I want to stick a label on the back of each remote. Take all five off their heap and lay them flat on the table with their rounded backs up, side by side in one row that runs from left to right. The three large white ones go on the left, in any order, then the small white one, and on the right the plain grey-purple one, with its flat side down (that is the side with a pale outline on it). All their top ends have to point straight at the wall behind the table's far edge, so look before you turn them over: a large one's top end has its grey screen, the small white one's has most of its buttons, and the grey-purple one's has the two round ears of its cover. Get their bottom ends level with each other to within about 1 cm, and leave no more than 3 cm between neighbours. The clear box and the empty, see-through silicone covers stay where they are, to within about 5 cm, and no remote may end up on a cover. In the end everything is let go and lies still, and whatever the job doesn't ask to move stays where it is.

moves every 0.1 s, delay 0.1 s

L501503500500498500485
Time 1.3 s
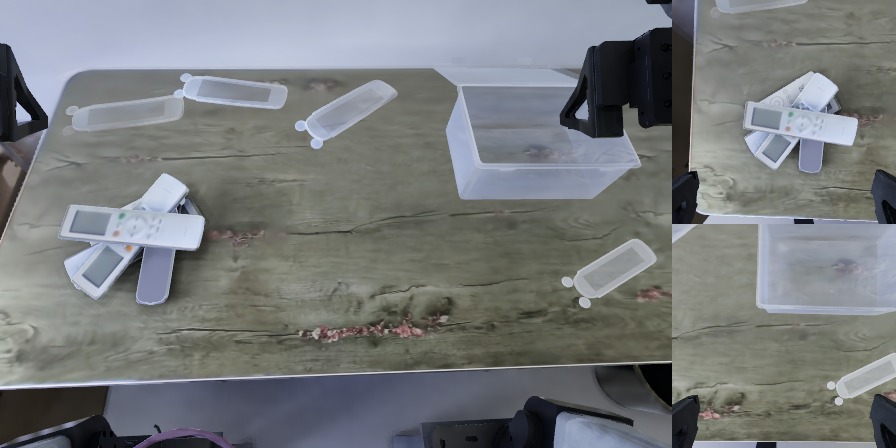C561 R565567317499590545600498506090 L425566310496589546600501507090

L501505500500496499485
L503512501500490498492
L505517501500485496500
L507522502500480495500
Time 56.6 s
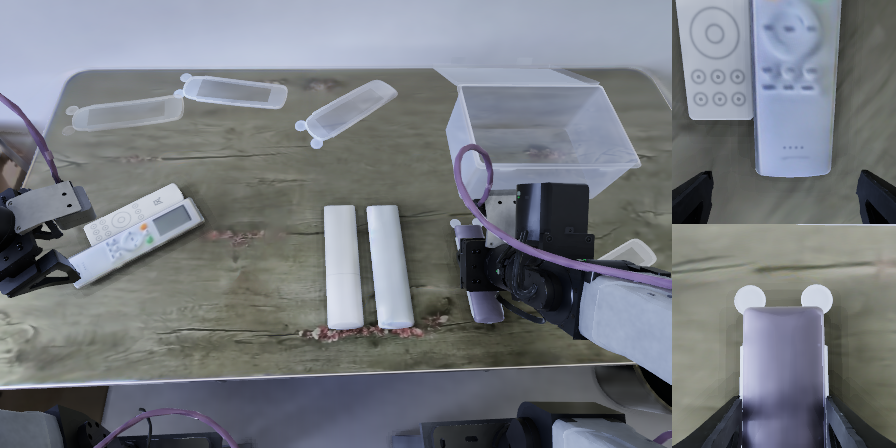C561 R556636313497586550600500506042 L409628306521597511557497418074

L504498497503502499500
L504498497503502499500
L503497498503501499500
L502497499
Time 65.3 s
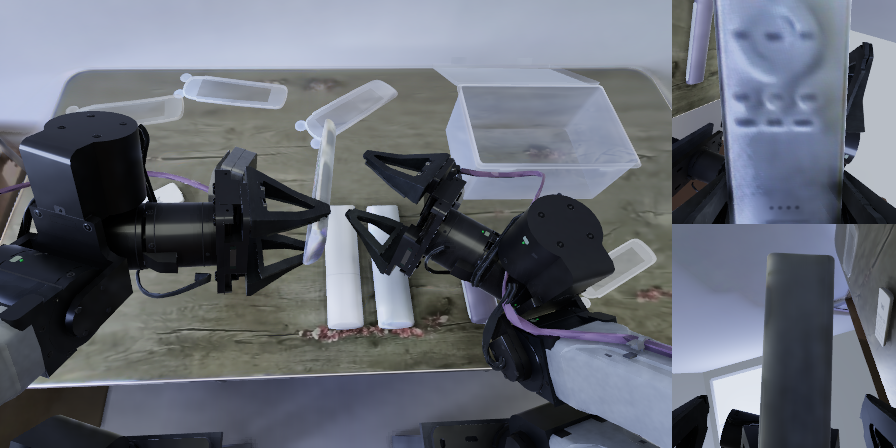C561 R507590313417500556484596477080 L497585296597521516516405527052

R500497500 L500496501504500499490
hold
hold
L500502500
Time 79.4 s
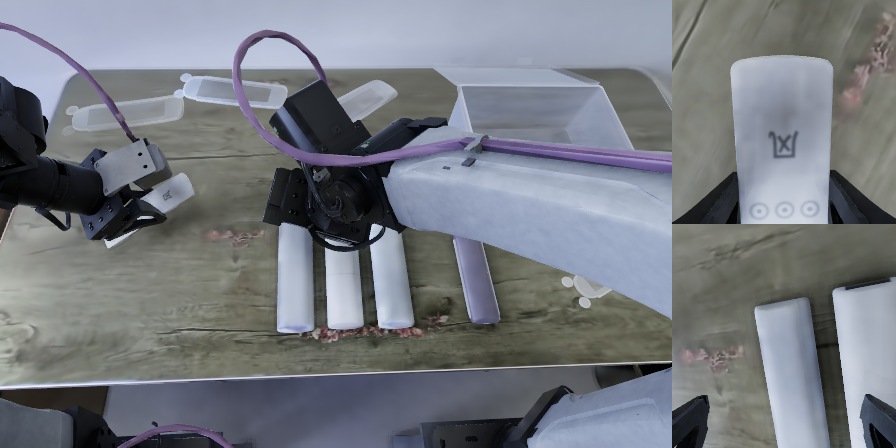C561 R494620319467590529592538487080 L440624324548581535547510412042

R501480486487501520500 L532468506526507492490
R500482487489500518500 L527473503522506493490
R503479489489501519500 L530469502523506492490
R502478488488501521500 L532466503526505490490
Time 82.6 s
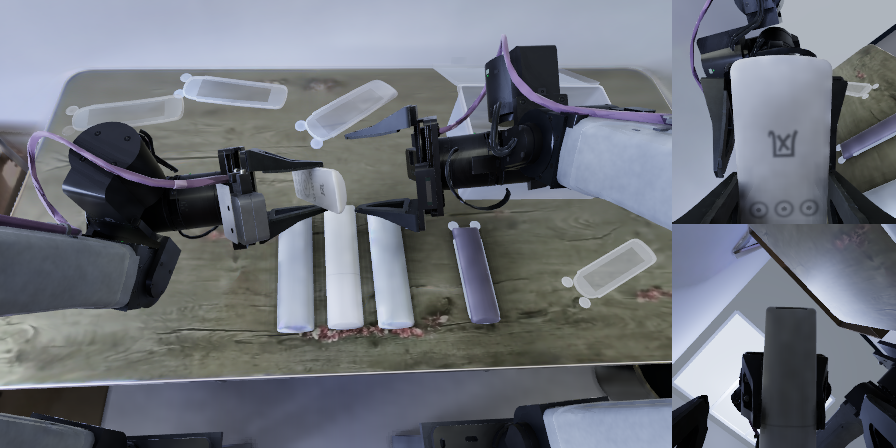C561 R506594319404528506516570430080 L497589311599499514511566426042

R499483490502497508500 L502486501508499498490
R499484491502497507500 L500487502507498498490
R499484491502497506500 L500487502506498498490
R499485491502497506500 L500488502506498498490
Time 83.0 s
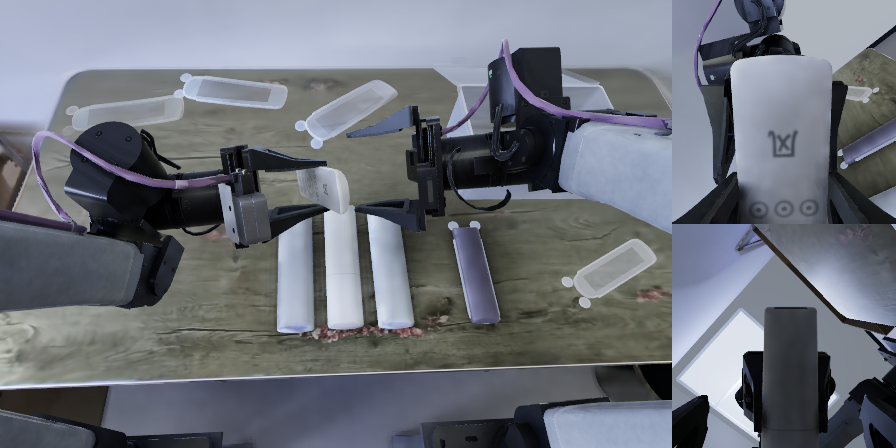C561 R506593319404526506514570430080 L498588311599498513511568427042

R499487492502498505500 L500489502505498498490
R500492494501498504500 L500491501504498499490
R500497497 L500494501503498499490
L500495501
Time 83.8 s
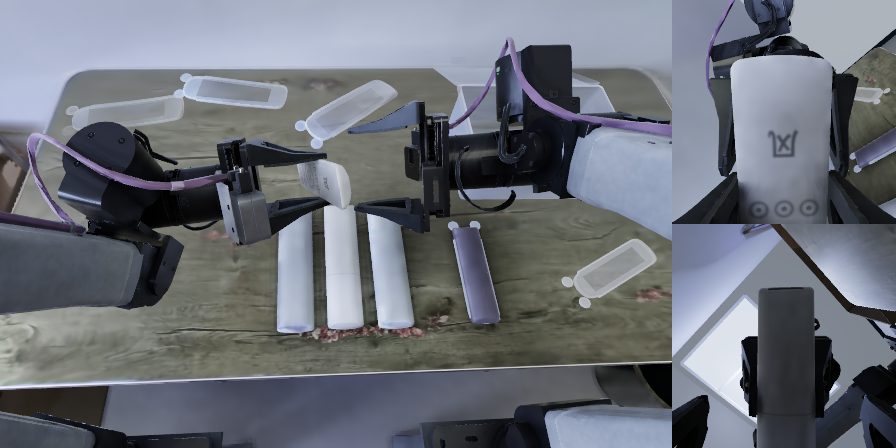C561 R506589317402521504512572431080 L498586311599495514513571431042

R500502501
R500502501
R500502501
R500502501
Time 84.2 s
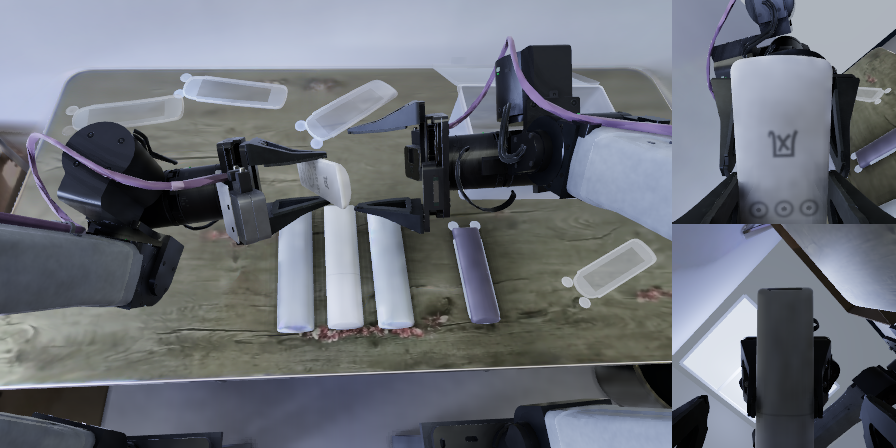C561 R506590317402521504512572432080 L498586311599495514513571431042

R500502501
hold
hold
hold
hold
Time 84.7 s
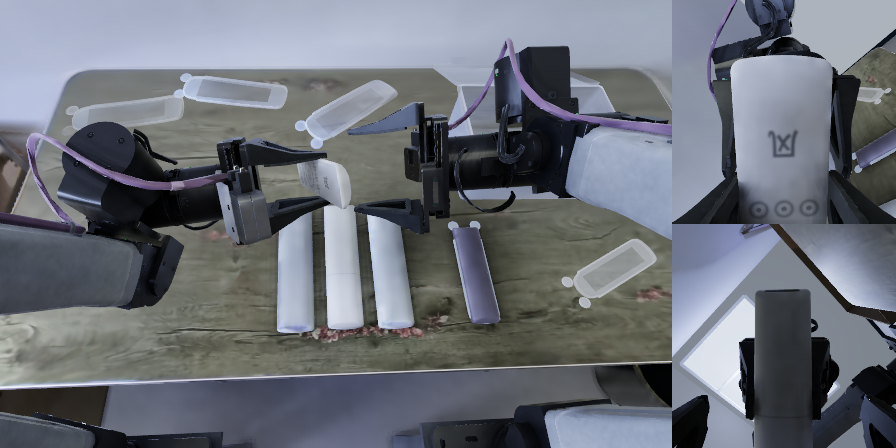C561 R506590317402521504512571431080 L498586311599495514513571431042

hold
R493501501501500499489
R486502501501500499489
R479504502501500498494
R474506501
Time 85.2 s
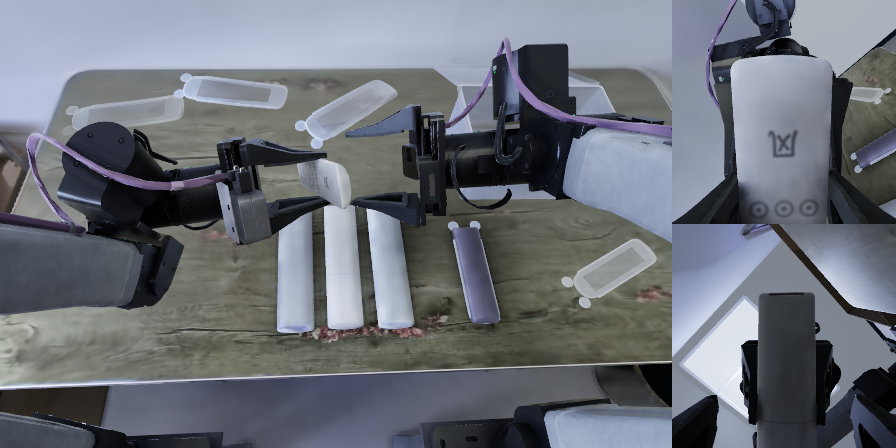C561 R502591317403522503514572432070 L498586311599495514513571431042

R475505502
R478505504
R483505505
R486504505
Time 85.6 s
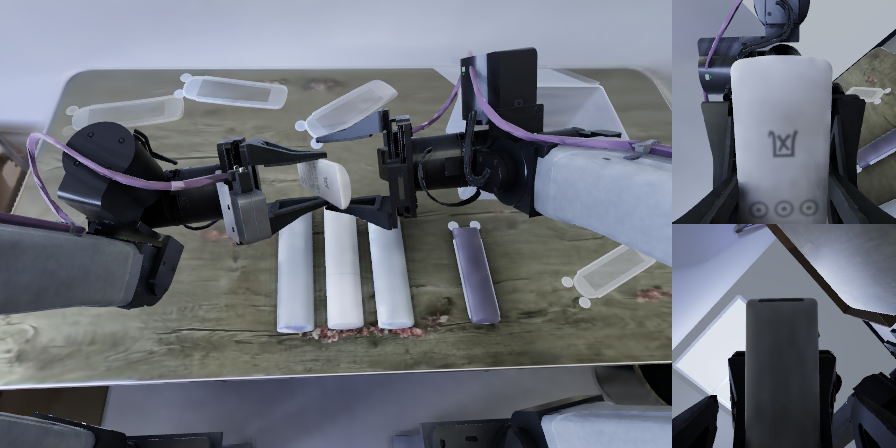C561 R496592317403523503515571432070 L498586311599495514513571431042

R490502503
R493502502
R496502500
R497502500
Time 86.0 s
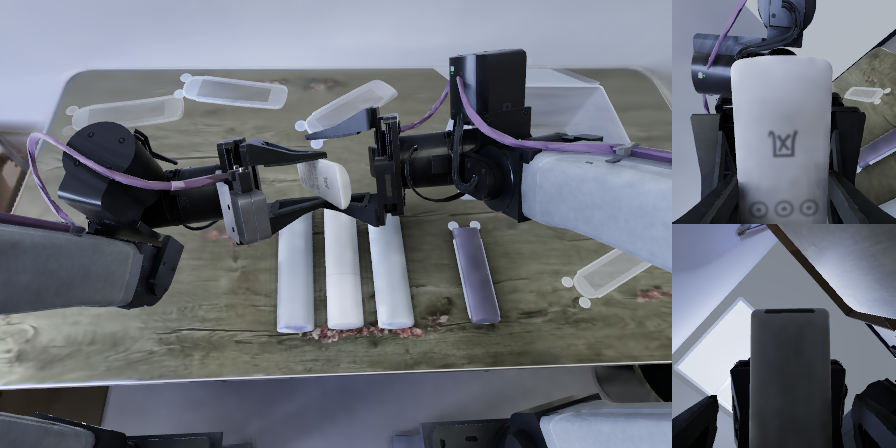C561 R495592318403523504514572432070 L498586311599495514513571431042

R497503499
R497503498
R498503498
hold
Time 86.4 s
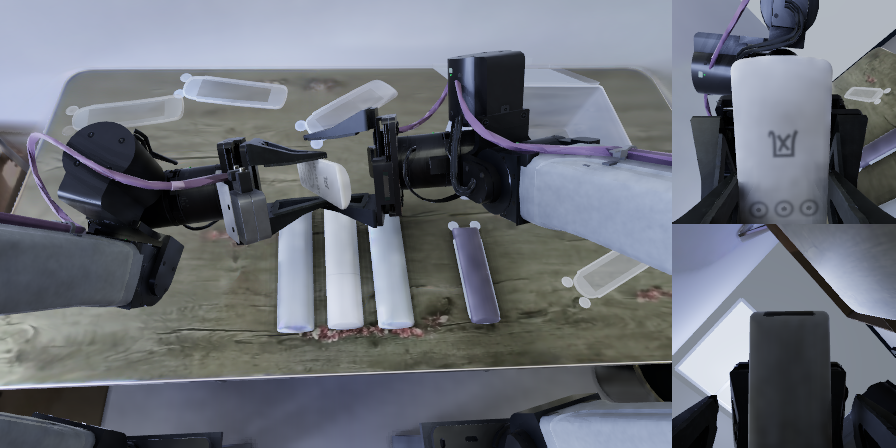C561 R494593318403523504514571431070 L498586311599495514513571431042

R499500500500500499460
R499499500500499499460
R500499500500499500479
R500498500500499500488
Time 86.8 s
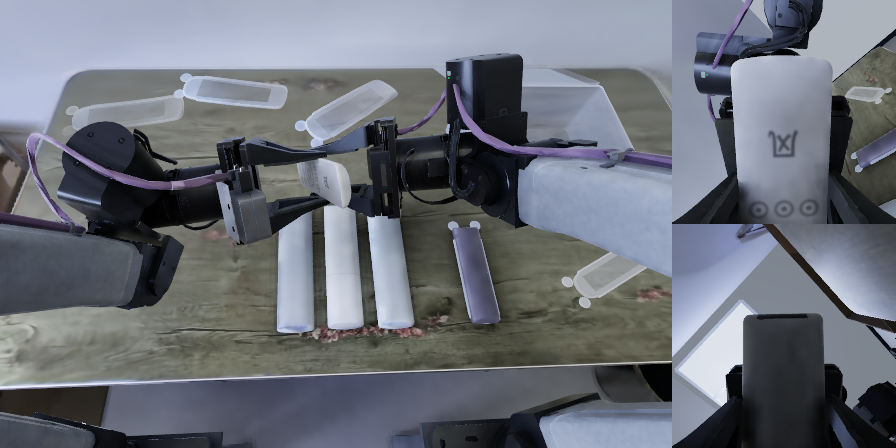C561 R494593318403523505514571431042 L498586311599495515514571431042

R500498500500499500488
R500499500500499500488
L500501500499500500525
L500501500499500500525
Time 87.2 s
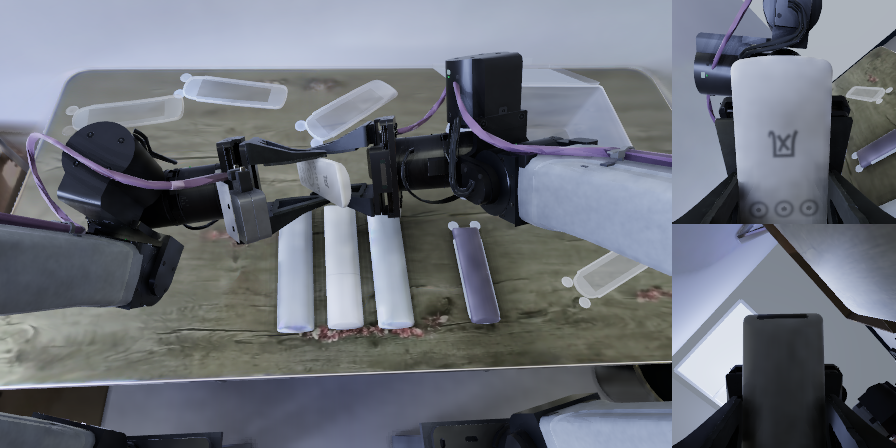C561 R494593318403524504515571431042 L498585311599495515514571431057

L500501500500500500518
R500496501
R499495502
R499495502
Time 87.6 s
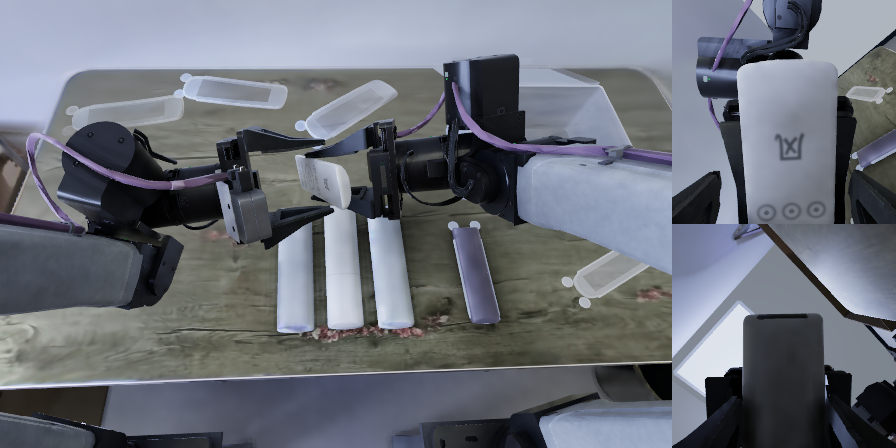C561 R494594318403524504515570430042 L498585311599495515514571431066

R500496501 L496501499499500500514
R500497500 L492501499499500500514
R502499500502500499490 L483500502497497500507
R504501500503499497490 L476498506495494500500
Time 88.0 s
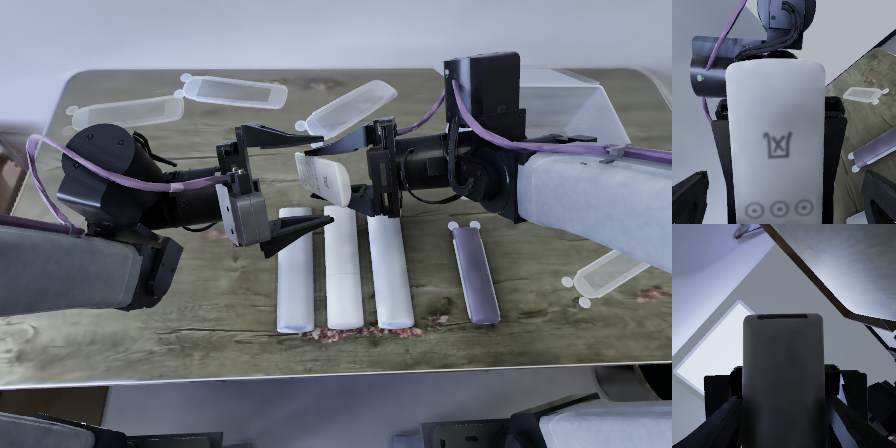C561 R494593318403524504515571431042 L495586311599496516514570430079

R510507499506498492490 L471495512491490500500
R516513498509497488490 L471493517487487500500
R523522496511497482490 L472495522482484500500
R528529494512497478490 L473497526478482499500
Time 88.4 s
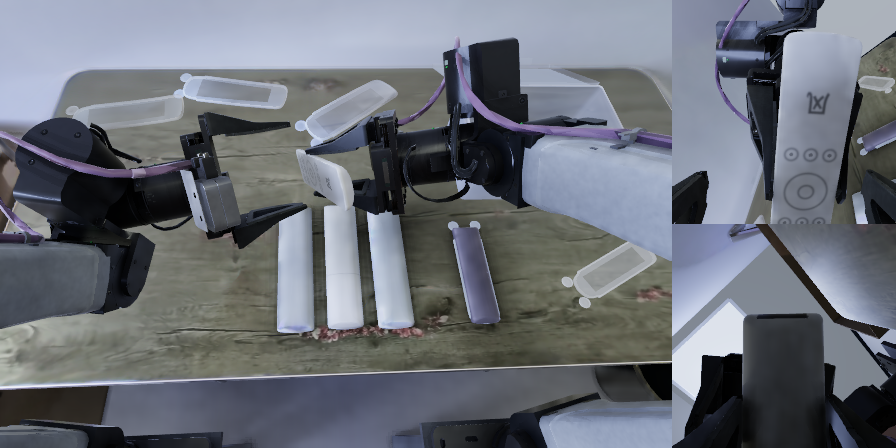C561 R496593318405531503523576439042 L488583314596497526521566428079

R530534492512497475490 L475498528478481499500
R532535490513496473490 L476498529479481499500
R533535490513495472490 L477499528480482499500
R534532491514495472490 L477499528481482500500
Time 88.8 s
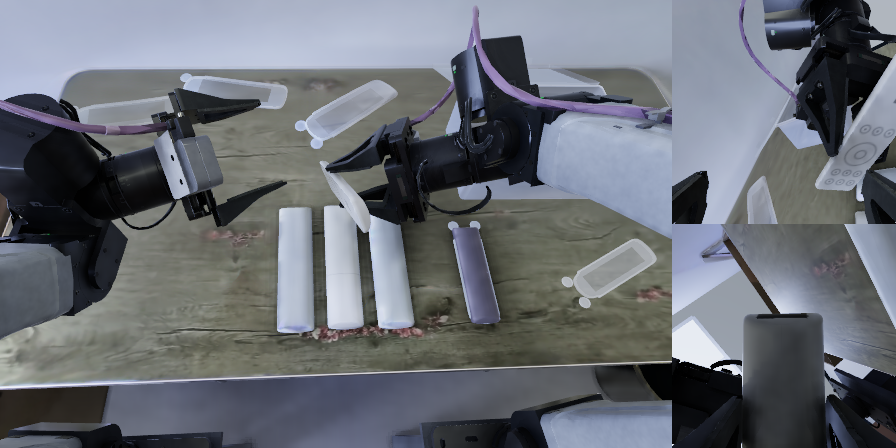C561 R504601317414550505542576451042 L482581320591503542534552422079

R534529492515495473490 L476498527481482500500
R535526492516495473490 L476496526482482500500
R536525492517495473490 L475496525483483499500
R537528490516495472490 L475497524483483499500
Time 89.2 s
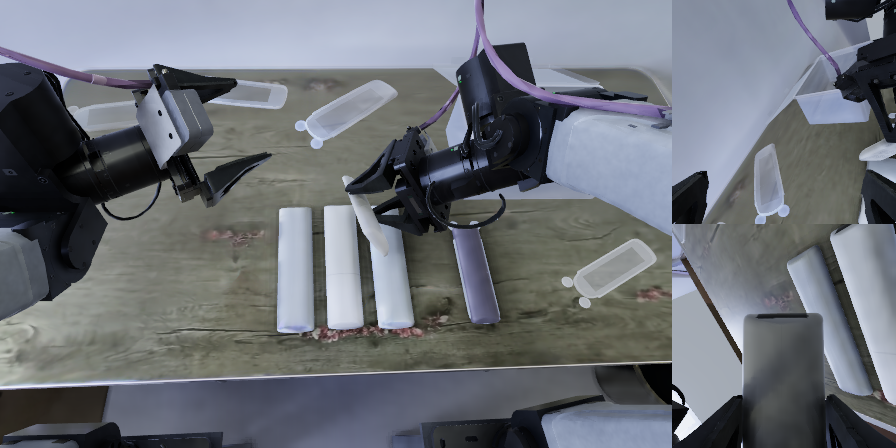C561 R512608317429569512564570469042 L475580328582513556548538421079

R538532489514496472490 L475497524483482499500
R539532490514496472490 L475494523484482500500
R539531491514496472490 L475492523485482500500
R538528494516496472490 L474492523485482500500
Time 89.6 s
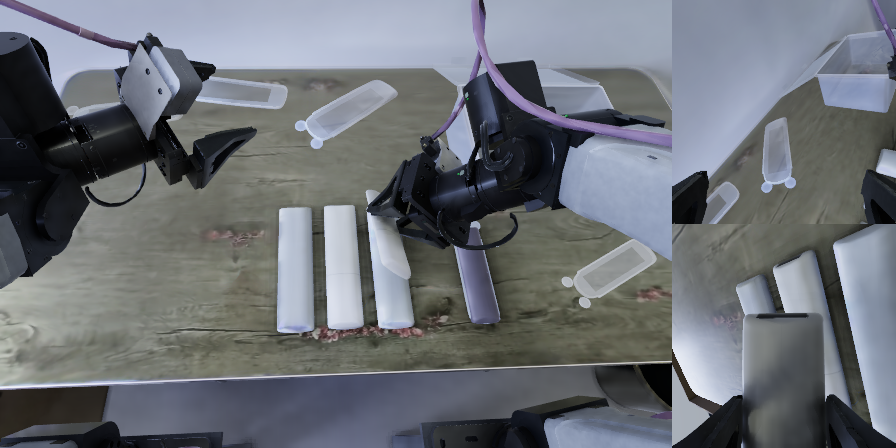C561 R521616314447582519580556481042 L470579334573522565560526424079

R537527496517496472490 L473494522485482500500
R536526496517495472490 L473495522484482500500
R536525497517495472490 L473496522484482500500
R536524498517496472490 L473498522483482499500
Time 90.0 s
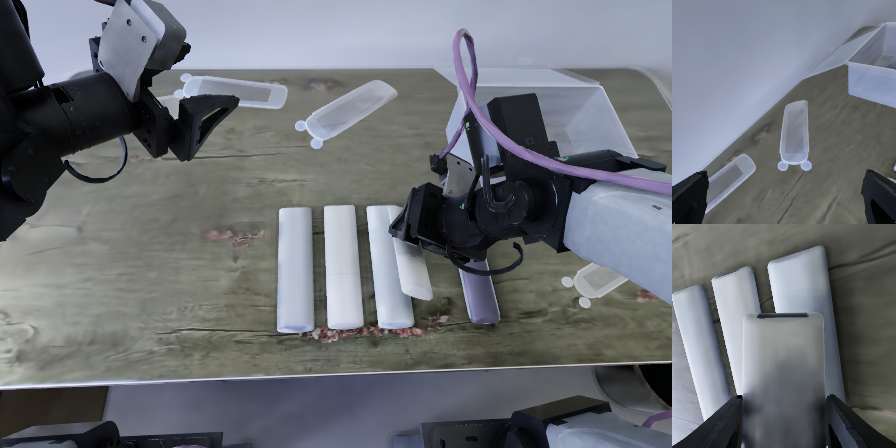C561 R529623312466589530593537493042 L464576340562532572571518432079

R534524500517496473490 L474501520484483499500
R531522501517497476490 L477502517486485499500
R526518502514498480490 L481502514489488500500
R520514504513499483490 L484501511491490500500
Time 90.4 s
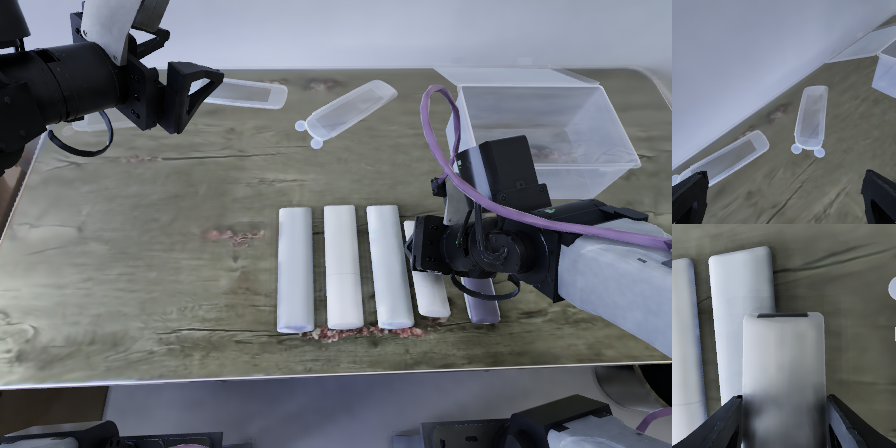C561 R535630310480590538598520501042 L460576344554540574578510438079

R515511505511500486490 L486499510493492500500
R513511504510500488490 L487498509495493500500
R513511502508501489490 L488497509496494500500
R513511501506501490490 L489497509497494500500
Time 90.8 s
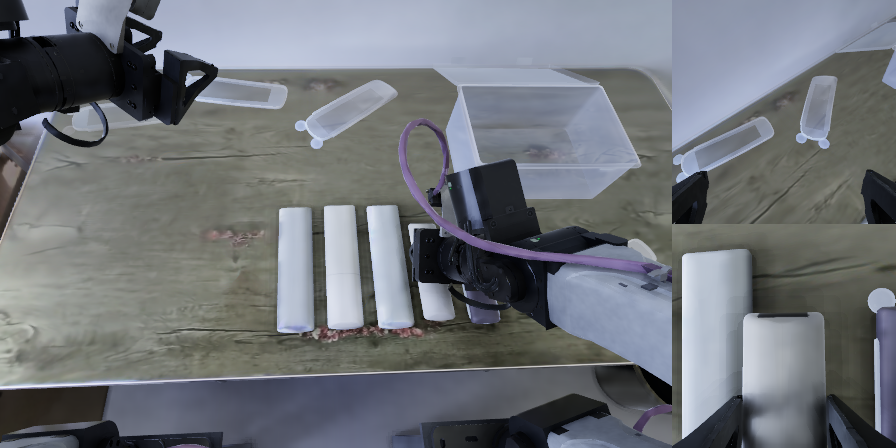C561 R537632312487588546599511506042 L458576345549545574581506442079

R512512500505502490490 L489495509498495500500
R511513499504502491490 L489495509498495500500
R510513498503502492490 L490494509499495500500
R511510498502502493490 L491495508499496500500
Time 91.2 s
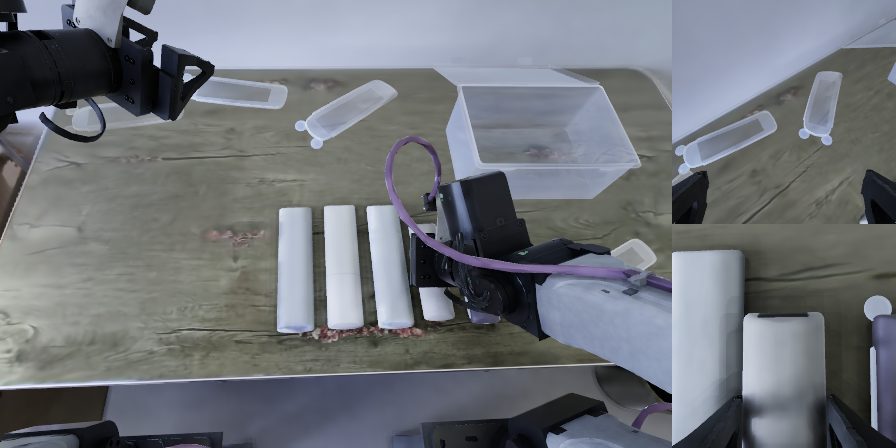C561 R537635312491587549600506507042 L457576346547548574583504445079

R510507498502503494490 L492495507500497500500
R510505497502503495490 L493494507
R510506495501503495490 L493494507
R511507494500503495490 L493494507
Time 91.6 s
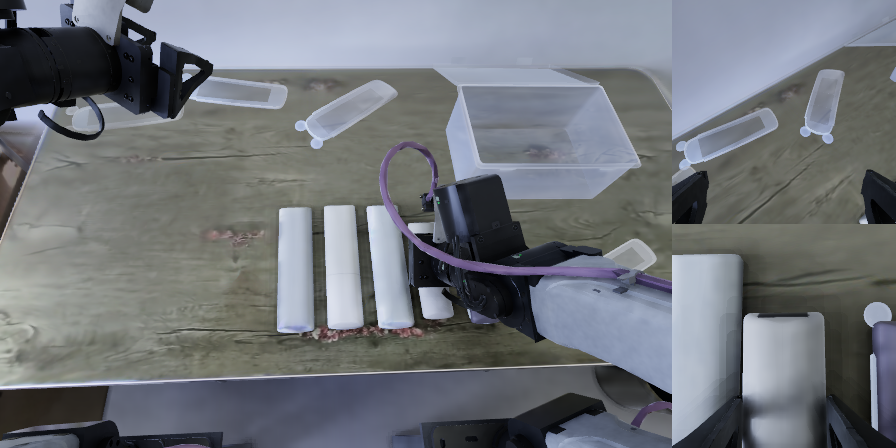C561 R537635313492586550600505508042 L456576347546549574584503445079

R510506494500503495490 L494495506
R508505495499502496490 L497497503
R505502498 L499498502
R503501499
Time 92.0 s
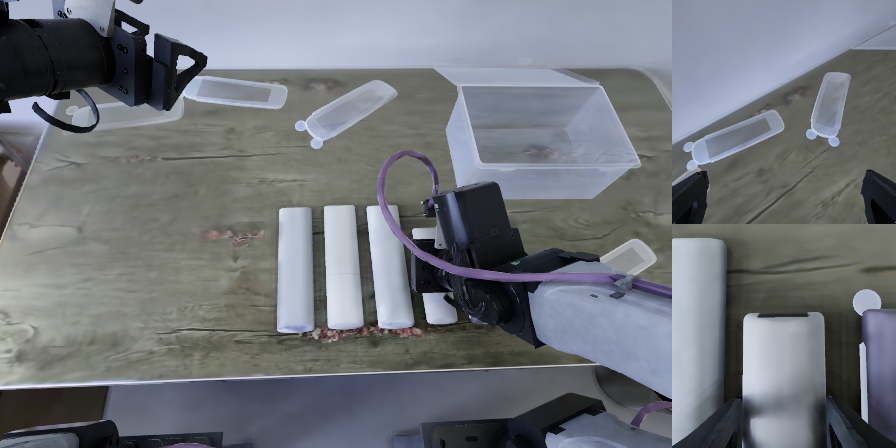C561 R539636312496586550600501506042 L455575348545548575584504447079

R502501499
R501501499
hold
hold
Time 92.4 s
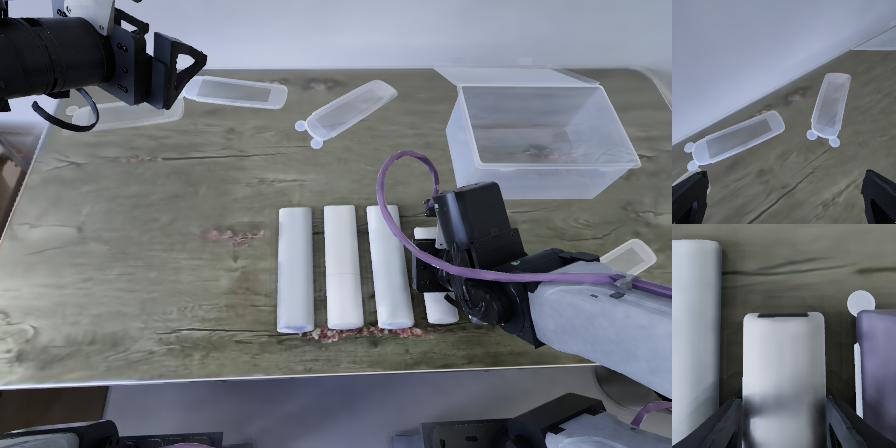C561 R540637311497587550600500506042 L455575348545548575584504447079

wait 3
R501504498500500501490
R501507498
R501508499
R499507502
R498502505503500502490
R497501506503500502490
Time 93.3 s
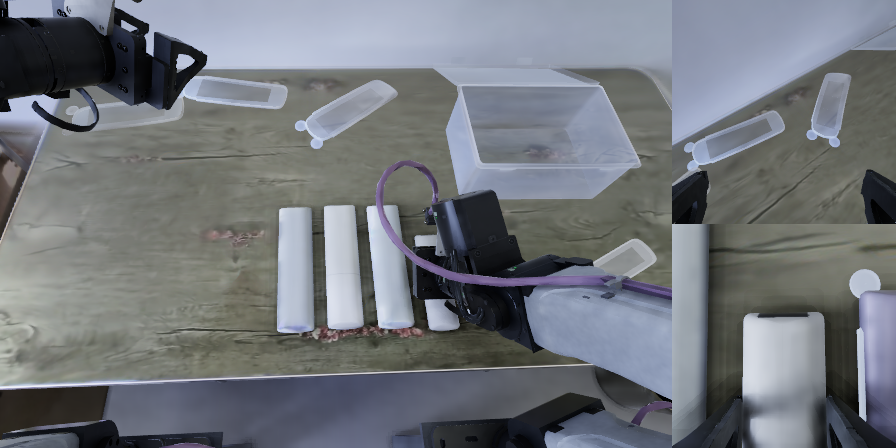C561 R540639311497587549600500506042 L455575348545548575584504447079

R498501504
R499501503
R499501501
hold
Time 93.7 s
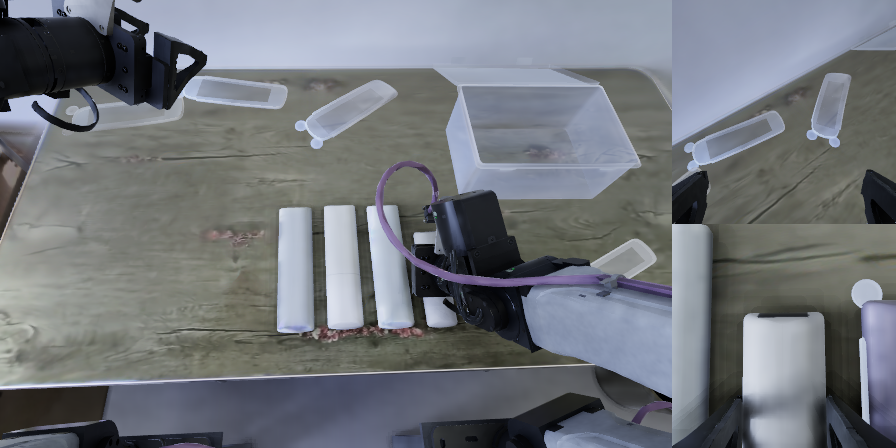C561 R540639311497586551600500506042 L455575348545548575584504447079

hold
hold
R499501500500500501514
R499501499499500501513
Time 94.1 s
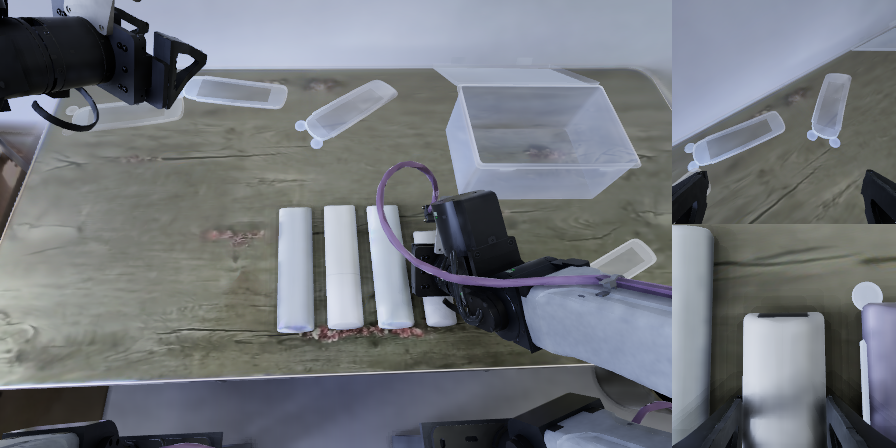C561 R540639312497586551600500506044 L455575348545548575584504447079

R500501499499500501510
hold
hold
R500501498
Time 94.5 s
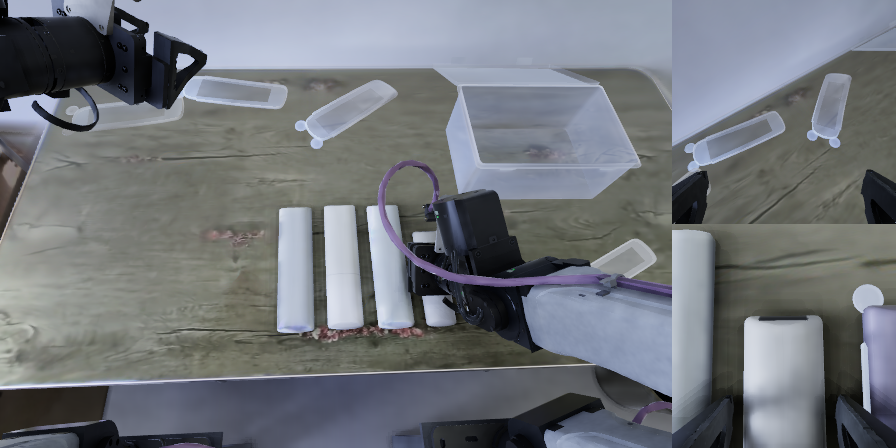C561 R540639312496586552600501505054 L455575348545548575584504447079

R500497498
R500494498
R500482498
R499470498
R492452500
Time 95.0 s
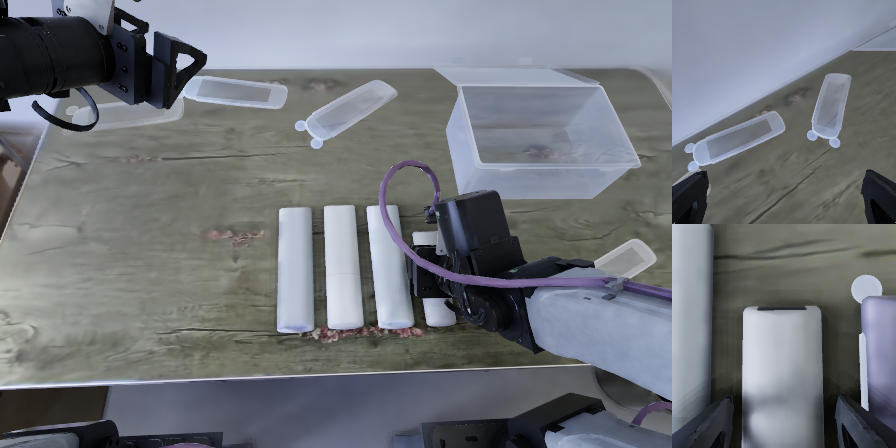C561 R540635311496587550600501506054 L455575348545548575584504447079

R486441501
R480437495
R478438489498501498500
R478440485496503497500
